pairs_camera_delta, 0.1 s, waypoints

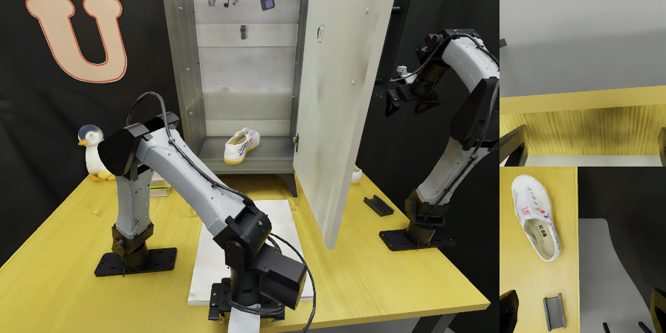R 512 -184 818, -2 53 85, 100 -7 7, 98. L -7 316 513, -1 85 52, -100 0 -1, 96. Camera 550, -1 -87 -49

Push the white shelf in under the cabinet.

R: position x=+0 y=+0 z=+0 rotation rx=+0.1 ry=+0.0 rz=+0.0 | L: position x=+5 y=-11 z=+20 rotation rx=+0.3 ry=-0.1 rz=-0.1 grip=+1
